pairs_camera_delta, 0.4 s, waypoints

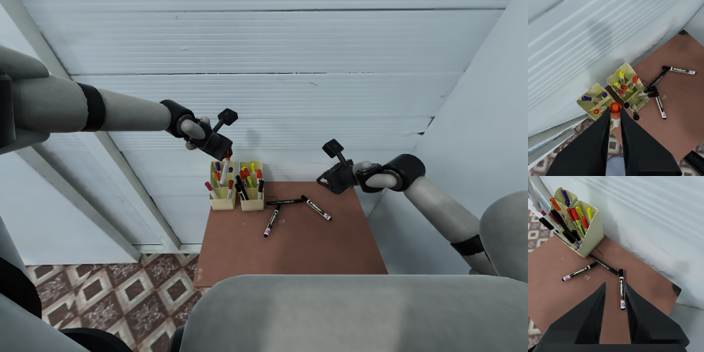R 189 9 645, -45 9 89, 78 -45 44, 29. L -118 -75 652, 32 20 92, 80 47 -38, 14. Base. Camera 665, 0 -70 -72

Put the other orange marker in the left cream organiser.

R: position x=+0 y=+0 z=+0 rotation rx=-0.4 ry=-0.1 rz=+0.2 grip=+1 | L: position x=-4 y=-17 z=+8 rotation rx=+5.1 ry=+2.1 rz=-4.7 grip=-14 | base forward=+0 left=+0 turn_left=+0.1
